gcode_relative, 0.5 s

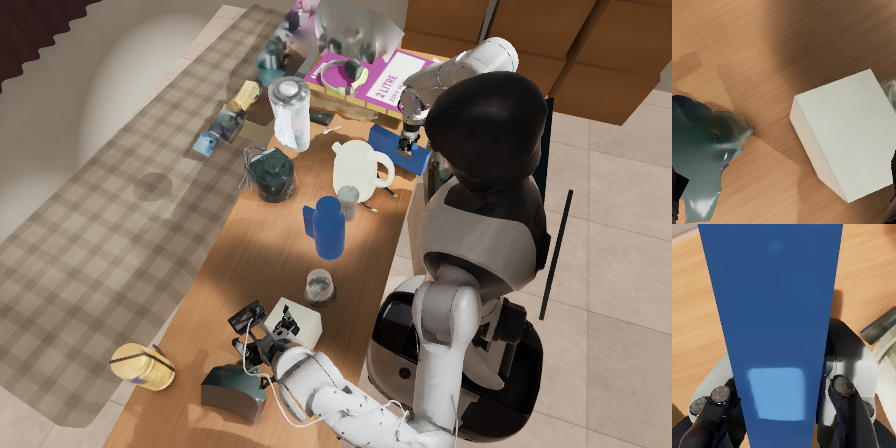R 284 -340 91, -7 9 -99, 17 98 7, 31. L 355 449 278, 73 -30 -61, -38 -93 0, 120. Camera 89 596 1165, 23 -45 -86, -89 -45 0

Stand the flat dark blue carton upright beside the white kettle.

T1 G91 G1 X49.1 Y-2.9 Z84.5 A15.2 B-0.7 C-8.8 S12.5
